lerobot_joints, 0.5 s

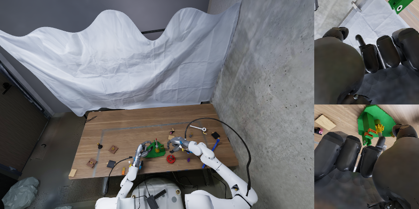R joints -69 -72 1 -128 0 -2 31, 415 -135 178, -20 30 -93, -97 -22 14, 21, tips -67 -150 218, -67 -179 219, -31 -144 124, -10 -148 121, 4 -150 111. L joints 68 14 21 -89 13 -32 12, 473 10 165, 30 -95 -1, 95 30 -4, 18, tips -48 147 224, -46 173 224, -23 143 133, -4 147 129, 11 154 117. Camera -90 -40 1311, 67 -1 -75, -6 -100 -3
{"right_j1.pos": -69.0, "right_j2.pos": -71.9, "right_j3.pos": 0.8, "right_j4.pos": -127.7, "right_j5.pos": -0.1, "right_j6.pos": -2.0, "right_j7.pos": 31.4, "right_grip.pos": 22, "right_thumb_x.pos": -67.1, "right_thumb_y.pos": -150.1, "right_thumb_z.pos": 218.5, "right_index_x.pos": -66.9, "right_index_y.pos": -179.5, "right_index_z.pos": 219.2, "right_middle_x.pos": -31.4, "right_middle_y.pos": -144.0, "right_middle_z.pos": 124.2, "right_ring_x.pos": -9.9, "right_ring_y.pos": -148.1, "right_ring_z.pos": 121.5, "right_little_x.pos": 4.2, "right_little_y.pos": -149.6, "right_little_z.pos": 110.7, "left_j1.pos": 67.9, "left_j2.pos": 13.9, "left_j3.pos": 20.5, "left_j4.pos": -89.1, "left_j5.pos": 13.5, "left_j6.pos": -31.7, "left_j7.pos": 11.8, "left_grip.pos": 19, "left_thumb_x.pos": -47.9, "left_thumb_y.pos": 146.5, "left_thumb_z.pos": 223.6, "left_index_x.pos": -46.3, "left_index_y.pos": 173.0, "left_index_z.pos": 223.6, "left_middle_x.pos": -22.8, "left_middle_y.pos": 143.3, "left_middle_z.pos": 133.1, "left_ring_x.pos": -3.5, "left_ring_y.pos": 147.1, "left_ring_z.pos": 129.3, "left_little_x.pos": 10.6, "left_little_y.pos": 154.5, "left_little_z.pos": 117.4}

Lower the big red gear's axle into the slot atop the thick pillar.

{"right_j1.pos": -62.8, "right_j2.pos": -70.5, "right_j3.pos": -6.0, "right_j4.pos": -119.6, "right_j5.pos": -14.9, "right_j6.pos": 17.8, "right_j7.pos": 31.8, "right_grip.pos": 24, "right_thumb_x.pos": -66.8, "right_thumb_y.pos": -150.6, "right_thumb_z.pos": 218.3, "right_index_x.pos": -66.9, "right_index_y.pos": -179.5, "right_index_z.pos": 219.2, "right_middle_x.pos": -31.4, "right_middle_y.pos": -144.0, "right_middle_z.pos": 124.1, "right_ring_x.pos": -9.9, "right_ring_y.pos": -148.0, "right_ring_z.pos": 121.6, "right_little_x.pos": 4.2, "right_little_y.pos": -149.7, "right_little_z.pos": 110.6, "left_j1.pos": 68.0, "left_j2.pos": 13.9, "left_j3.pos": 20.5, "left_j4.pos": -89.0, "left_j5.pos": 13.4, "left_j6.pos": -31.9, "left_j7.pos": 11.7, "left_grip.pos": 21, "left_thumb_x.pos": -47.9, "left_thumb_y.pos": 146.6, "left_thumb_z.pos": 223.6, "left_index_x.pos": -46.3, "left_index_y.pos": 172.9, "left_index_z.pos": 223.5, "left_middle_x.pos": -22.8, "left_middle_y.pos": 143.3, "left_middle_z.pos": 133.0, "left_ring_x.pos": -3.5, "left_ring_y.pos": 147.1, "left_ring_z.pos": 129.3, "left_little_x.pos": 10.5, "left_little_y.pos": 154.5, "left_little_z.pos": 117.4}
